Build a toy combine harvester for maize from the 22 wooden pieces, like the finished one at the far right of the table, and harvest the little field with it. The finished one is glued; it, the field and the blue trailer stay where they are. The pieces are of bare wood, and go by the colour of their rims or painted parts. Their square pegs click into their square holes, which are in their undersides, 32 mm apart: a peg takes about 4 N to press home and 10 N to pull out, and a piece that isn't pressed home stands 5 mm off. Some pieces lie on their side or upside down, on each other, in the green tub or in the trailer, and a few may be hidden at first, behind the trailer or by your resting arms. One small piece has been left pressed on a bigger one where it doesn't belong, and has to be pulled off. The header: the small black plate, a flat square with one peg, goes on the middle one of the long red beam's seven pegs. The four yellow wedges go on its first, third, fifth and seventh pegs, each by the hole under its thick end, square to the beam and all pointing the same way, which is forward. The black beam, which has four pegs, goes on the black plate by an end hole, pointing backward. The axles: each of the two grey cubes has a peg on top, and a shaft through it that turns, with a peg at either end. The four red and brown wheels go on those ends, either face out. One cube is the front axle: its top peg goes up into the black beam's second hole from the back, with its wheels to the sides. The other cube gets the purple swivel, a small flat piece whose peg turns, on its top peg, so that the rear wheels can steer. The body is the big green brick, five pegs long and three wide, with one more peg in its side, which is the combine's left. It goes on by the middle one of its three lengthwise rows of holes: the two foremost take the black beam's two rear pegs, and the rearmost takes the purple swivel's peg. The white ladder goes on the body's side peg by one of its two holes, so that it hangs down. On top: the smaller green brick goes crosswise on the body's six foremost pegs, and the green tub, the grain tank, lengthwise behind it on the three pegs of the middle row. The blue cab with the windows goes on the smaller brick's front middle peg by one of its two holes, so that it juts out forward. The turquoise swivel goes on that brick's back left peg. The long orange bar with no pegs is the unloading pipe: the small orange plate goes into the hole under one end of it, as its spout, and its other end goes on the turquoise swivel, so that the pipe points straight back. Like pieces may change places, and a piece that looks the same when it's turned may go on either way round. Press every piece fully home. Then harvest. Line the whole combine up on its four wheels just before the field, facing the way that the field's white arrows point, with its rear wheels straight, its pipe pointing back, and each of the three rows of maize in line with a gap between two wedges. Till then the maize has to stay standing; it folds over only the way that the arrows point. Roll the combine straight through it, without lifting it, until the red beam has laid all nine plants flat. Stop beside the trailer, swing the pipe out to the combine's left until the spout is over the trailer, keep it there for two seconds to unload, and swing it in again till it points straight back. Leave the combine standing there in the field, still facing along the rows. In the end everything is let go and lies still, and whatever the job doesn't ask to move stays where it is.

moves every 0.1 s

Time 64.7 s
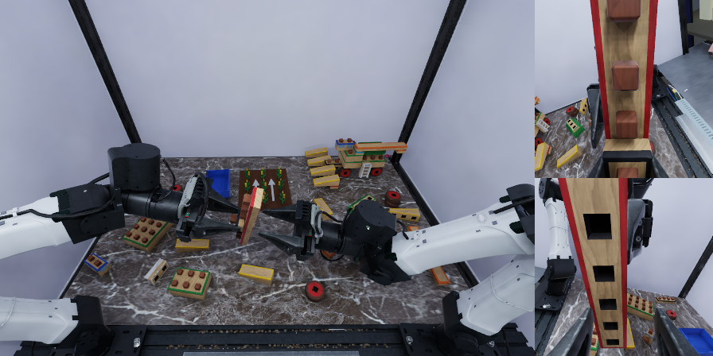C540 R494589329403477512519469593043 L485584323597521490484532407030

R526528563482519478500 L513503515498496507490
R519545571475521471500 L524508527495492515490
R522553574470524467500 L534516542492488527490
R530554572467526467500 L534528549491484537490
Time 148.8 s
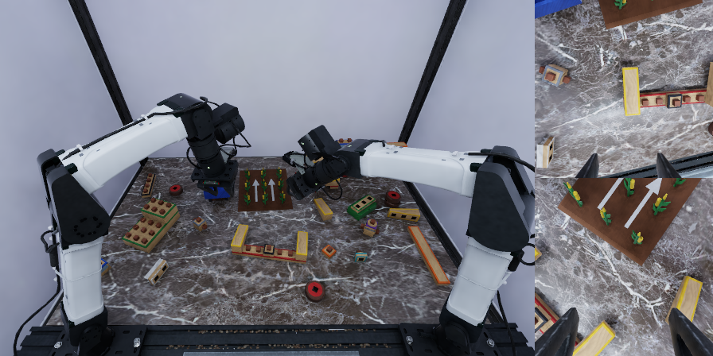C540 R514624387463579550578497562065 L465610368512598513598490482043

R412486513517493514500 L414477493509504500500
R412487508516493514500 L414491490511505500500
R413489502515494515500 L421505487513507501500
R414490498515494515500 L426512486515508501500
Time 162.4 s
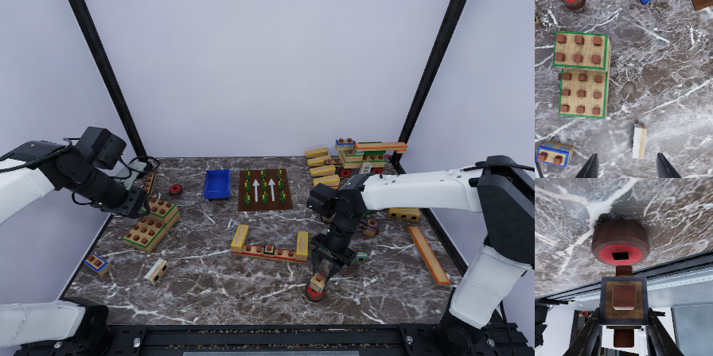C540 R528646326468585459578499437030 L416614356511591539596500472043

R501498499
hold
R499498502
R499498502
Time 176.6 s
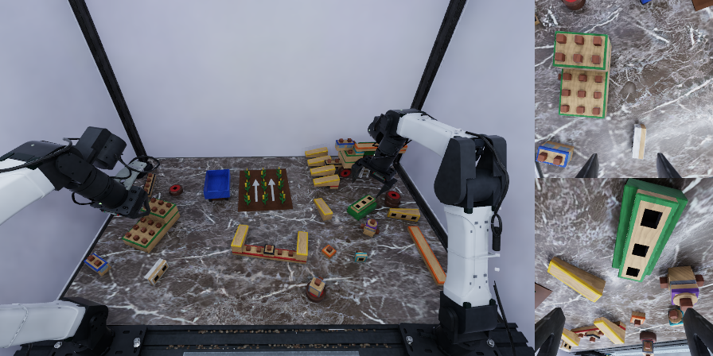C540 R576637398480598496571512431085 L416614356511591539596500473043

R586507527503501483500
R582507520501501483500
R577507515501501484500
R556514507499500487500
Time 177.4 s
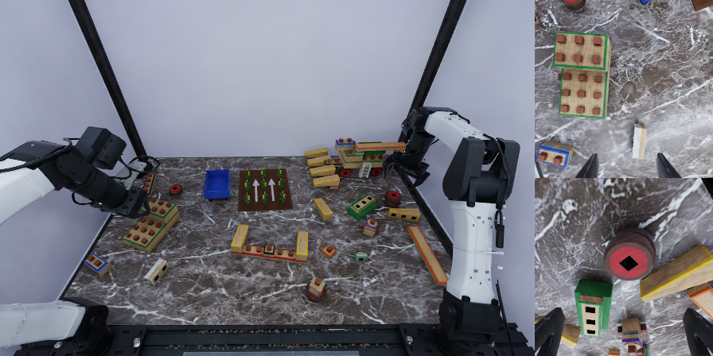C540 R608640407495600501569504428085 L416614356511591539596500473043

R508513500498499495500
R508512500499499495500
R508511501499500495500
R507510501499500495500
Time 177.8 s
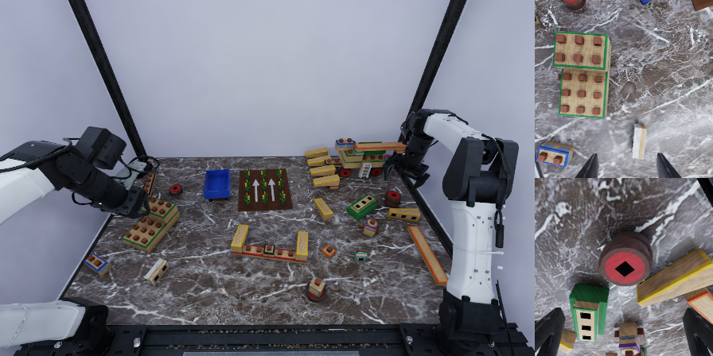C540 R609642406497600500569502428085 L416614356511591539596500473043

R505506501499500496500
R503504501
R501502499
hold
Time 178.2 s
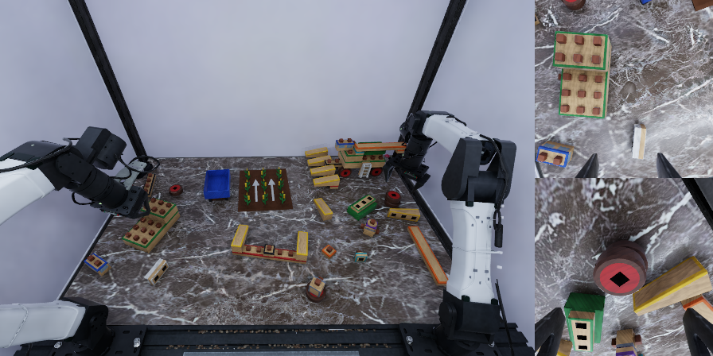C540 R610643407500600499569500428085 L416614356511591539596500473043

hold
R498500499
R498500499
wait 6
R498504501
R497510501501501501500
R496517501
R496521503
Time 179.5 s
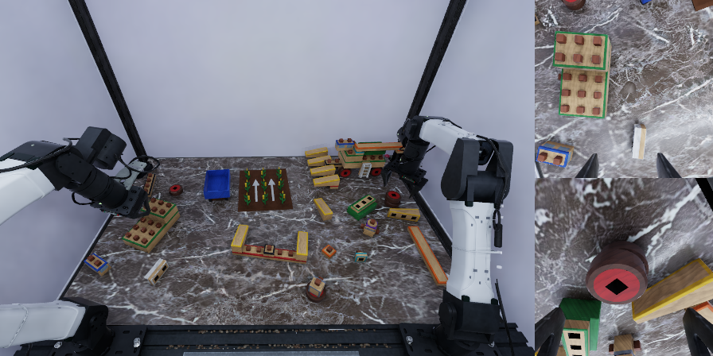C540 R609648405500600497570498429085 L416614356511591539596500473043

R497520506504502501500
R498519508505502501500
R499516508504502501500
R499511509505502501500
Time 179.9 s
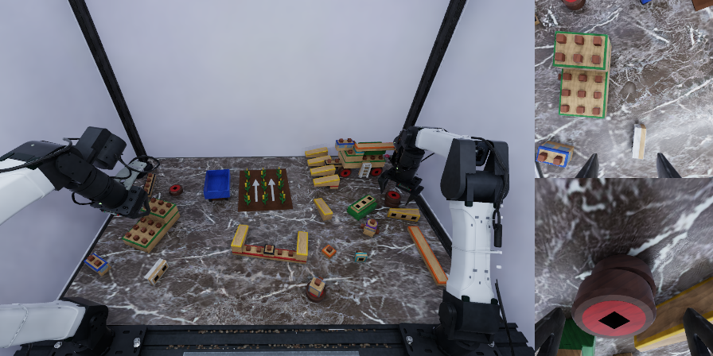C540 R609655405500600497570498429085 L416614356511591539596500473043

R499505509504502501500
R499503505503502501500
R499500504502502501500
R499500503
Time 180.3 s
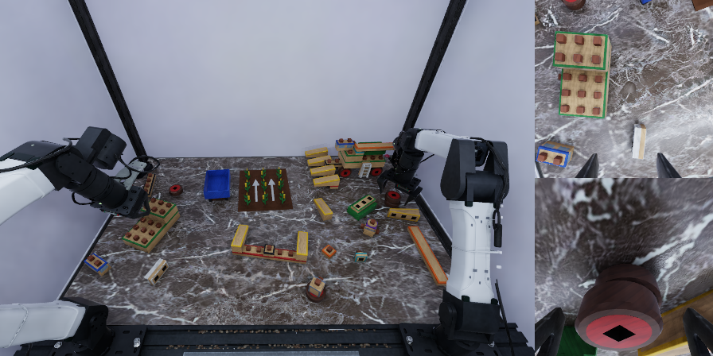C540 R609657406500600499570499429085 L416614356511591539596500473043

R499499502
R499499502
R498499502
R499499501
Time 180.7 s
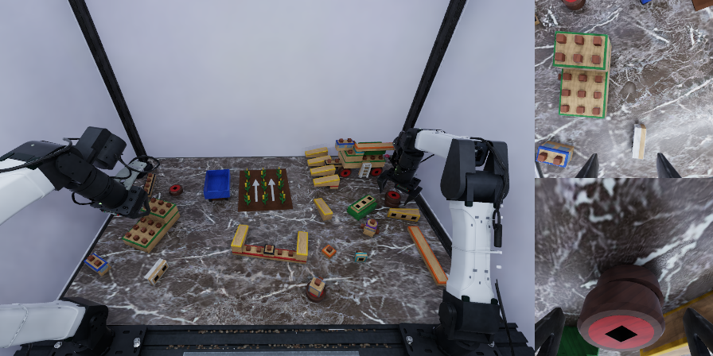C540 R609657406500600499569500428085 L416614356511591539596500473043

hold
hold
hold
hold
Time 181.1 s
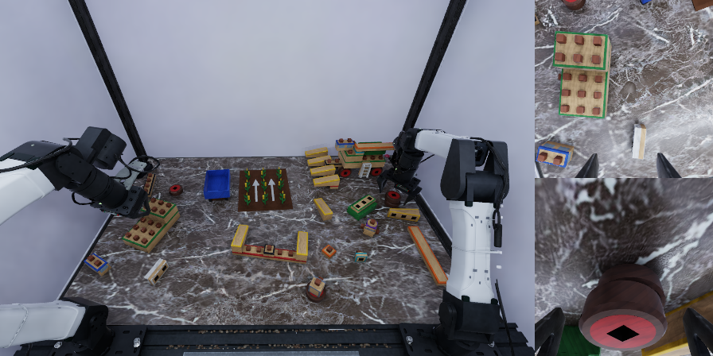C540 R609657406499600499569500427085 L416614356511591539596500473043

R500499501500500500460
R500499501500500500460
R501499501501500500460
R501499501501500500460
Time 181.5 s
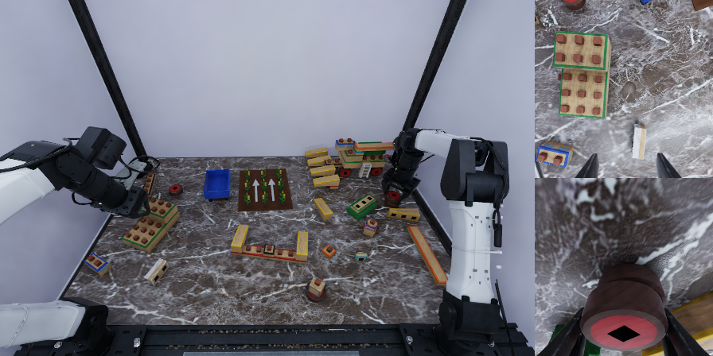C540 R609657407499600499569500427051 L416614356511591539596500473043

R500499501501500500460
R500499500500500500460
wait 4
R500481500
R500463500
R486446498501497500490
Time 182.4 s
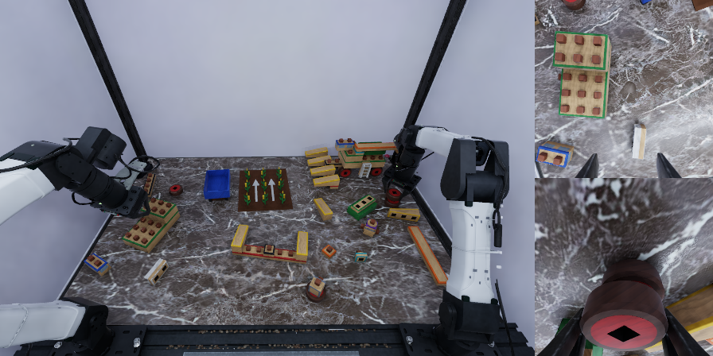C540 R609654407499600500569501427051 L416614356511591539596500473043

R471438494500494500490
R446453481498489500490
R429464473497485500490
R422475465497483500490
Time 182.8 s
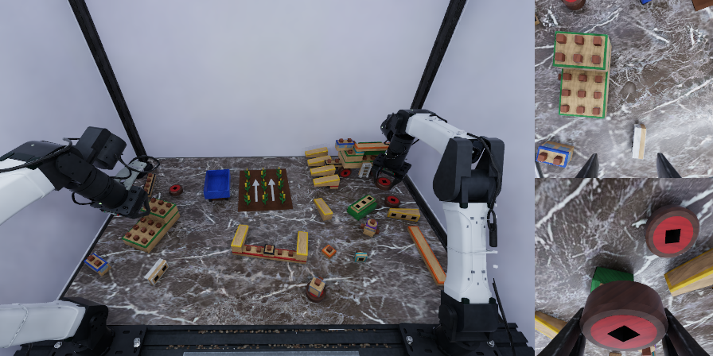C540 R592640407499600502577502437051 L416614356511591539596500473043

R423482462498483499490
R429488458498484499490
R433490456499484499490
R437490454500484500490
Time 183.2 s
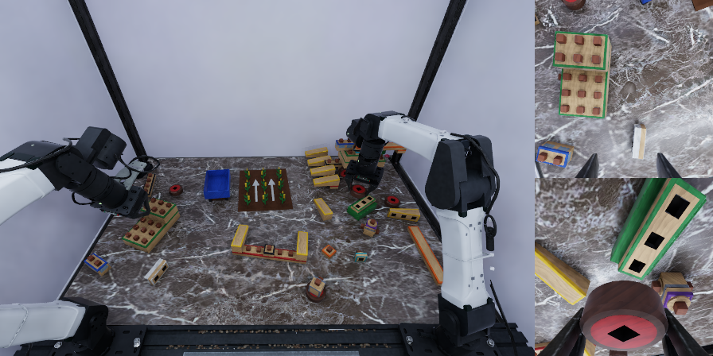C540 R567638393499600498589500454051 L416614356511591539596500473043

R440490453502483500490
R443490449503483501490
R445491446503483501490
R450493441502483501490
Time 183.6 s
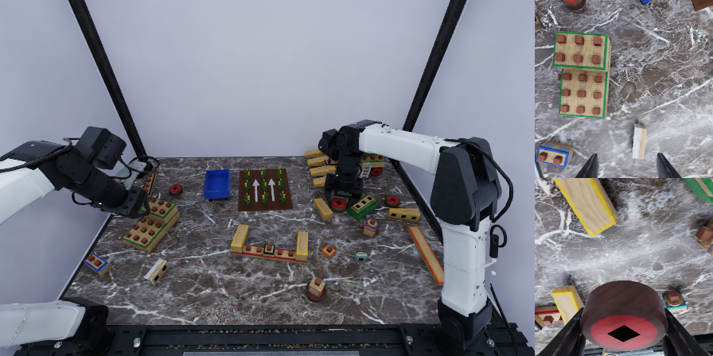C540 R548637376500600498597500474051 L416614356511591539596500473043

R454494439502483501490
R461497434502482501490
R465498431502482501490
R472498429502481501490
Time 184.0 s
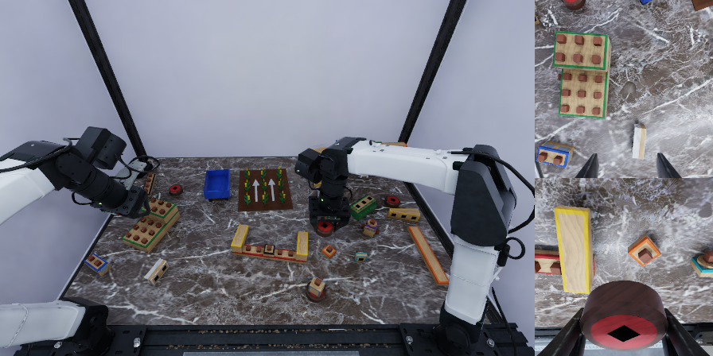C540 R534637354501600498600499497051 L416614356511591539596500473043

R476498428502481502490
R485499432502482501490
R491499437501484501490
R496504457501489501490
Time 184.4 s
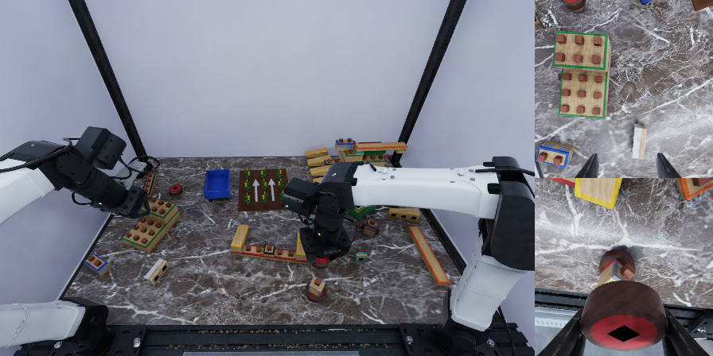C540 R528637331501600498598500519051 L416614356511591539596500473043

R499510474501494501490
R500513488
R499513494
R497509495
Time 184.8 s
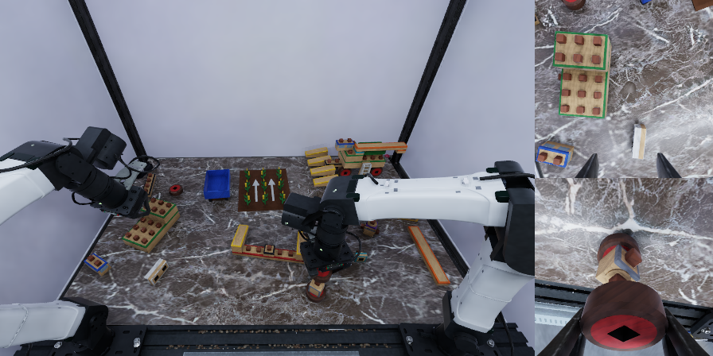C540 R528640326501600498598500522051 L416614356511591539596500473043

R496508494
R498505495
R500503497
R501502498
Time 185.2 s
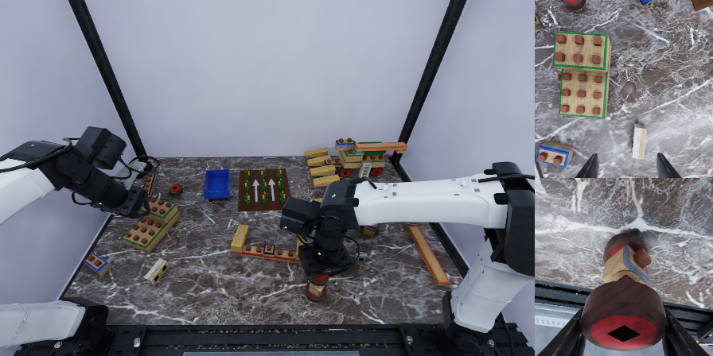C540 R527641325499600499598501522051 L416614356511591539596500473043

R502502499
R503502498
R503502499
R502500499
